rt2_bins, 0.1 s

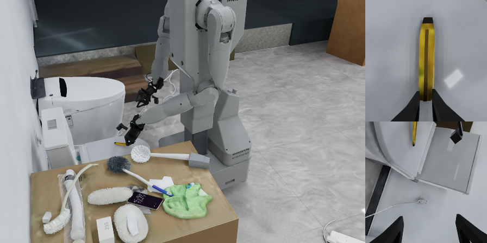R 299 -263 586, 87 39 -30, 20 28 94, 59. L 463 -39 463, 30 -32 -90, -72 -69 0, 14. Base. Head 9 58. Camera 977 1649 1814, -39 -73 -56, -88 47 0

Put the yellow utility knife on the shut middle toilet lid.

0 128 128 128 128 128 128 86 130 128 129 128 127 128 255 128 128 128 128 128
